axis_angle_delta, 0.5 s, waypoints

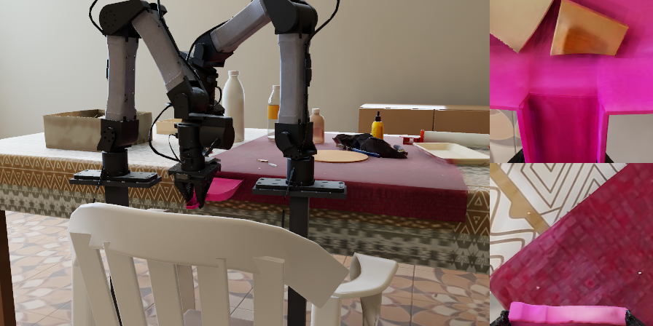R 186 62 88, 35 18 -92, 65 -75 10, 49. L -26 14 -44, 14 -1 -99, -15 -99 -2, 26. Camera -1063 -323 261, 96 20 -19, 21 -98 0

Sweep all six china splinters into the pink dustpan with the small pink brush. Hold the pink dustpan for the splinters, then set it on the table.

right position: -1.9 0.3 -3.9; rotation: 0.31 0.18 0.93 7.2; gripper: 0.7
left position: 1.2 -0.2 0.4; rotation: -0.23 -0.97 0.00 3.6; gripper: 0.0
